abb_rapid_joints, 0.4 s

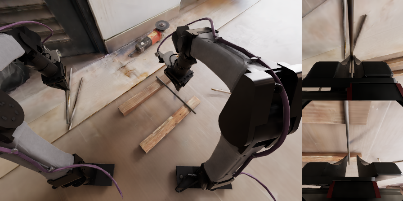R joints 14 115 95 -63 -2 -30, 371 -147 100, 10 7 -99, 70 -72 2, 32. L joints 24 114 92 -59 1 4, 350 384 94, 16 6 -99, 34 -94 0, 10. Camera 68 -15 578, 43 0 -90, 3 -100 1
T_ROB_R: MoveAbsJ [14.1,114.9,95.0,-63.4,-2.4,-30.0], vmax, fine, tool0;
T_ROB_R: g_MoveTo 31.8;
T_ROB_L: MoveAbsJ [23.7,113.5,92.5,-59.1,0.7,3.9], vmax, fine, tool0;
T_ROB_L: g_MoveTo 9.7;

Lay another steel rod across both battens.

T_ROB_R: MoveAbsJ [-3.6,112.1,98.3,-68.2,-2.2,-61.7], vmax, fine, tool0;
T_ROB_R: g_MoveTo 32.2;
T_ROB_L: MoveAbsJ [5.4,98.6,81.5,-63.5,-2.9,-22.7], vmax, fine, tool0;
T_ROB_L: g_MoveTo 0.0;
